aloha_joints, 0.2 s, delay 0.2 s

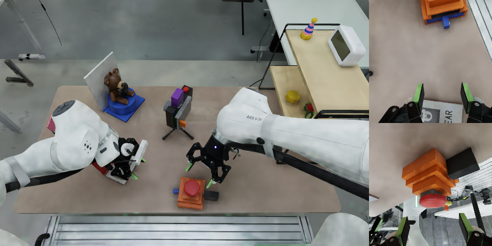R joints 67 -12 -33 -141 38 115 56, 256 -55 120, -50 44 -75, -66 -75 -1, 81. L joints -25 -26 -1 -157 -36 131 105, 303 155 88, -13 -44 -89, -96 28 1, 62. Camera -2 3 879, 53 -2 -85, 0 -100 2
[-0.428, -0.454, -0.017, -2.736, -0.624, 2.280, 1.827, 0.71, 1.177, -0.212, -0.571, -2.461, 0.670, 2.004, 0.974, 0.94]

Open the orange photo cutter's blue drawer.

[-0.502, -0.432, -0.168, -2.756, -0.670, 2.422, 1.618, 0.72, 1.151, -0.292, -0.587, -2.569, 0.775, 2.092, 0.987, 0.94]
